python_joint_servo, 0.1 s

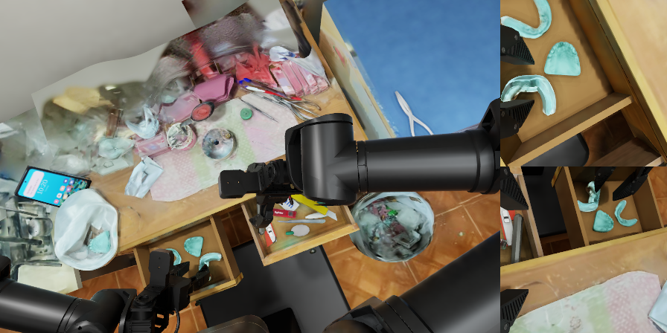R joints 95 -99 -75 -144 -64 48 18, 254 -142 51, -2 48 -88, 97 -22 -14, 96. L joints 90 143 29 -150 112 -16 69, 142 87 -30, 16 -9 -98, -47 -88 1, 46. Camera 178 -237 769, 22 9 -97, -36 -92 -16
right.servo_j([1.654, -1.732, -1.304, -2.514, -1.125, 0.831, 0.312])
right.gripper.move(0.096)
left.servo_j([1.574, 2.503, 0.506, -2.625, 1.955, -0.281, 1.210])
left.gripper.move(0.046)

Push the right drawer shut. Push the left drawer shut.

right.servo_j([1.666, -1.682, -1.297, -2.527, -1.175, 0.829, 0.285])
right.gripper.move(0.088)
left.servo_j([1.566, 2.489, 0.501, -2.660, 1.950, -0.286, 1.229])
left.gripper.move(0.047)
